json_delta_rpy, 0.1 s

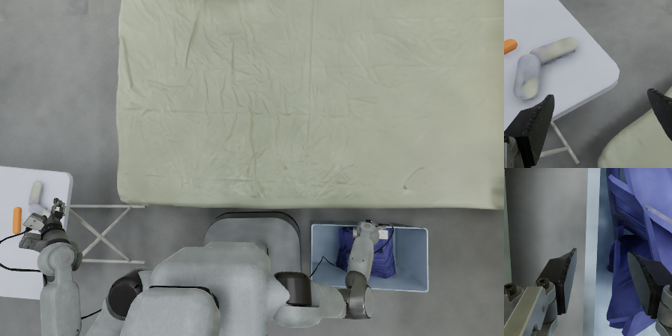R 42 -638 289, -7 -26 -96, -100 0 8, 45. L 196 669 892, 43 64 -63, 83 -56 -1, 73. Camera 296 -189 1820, 4 11 -99, 0 -99 -11

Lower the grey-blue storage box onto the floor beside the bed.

{"right": {"position": {"x": 0.7, "y": -0.4, "z": 3.2}, "rotation": {"roll": -0.2, "pitch": -0.1, "yaw": 0.1}, "grip": 0.45}}
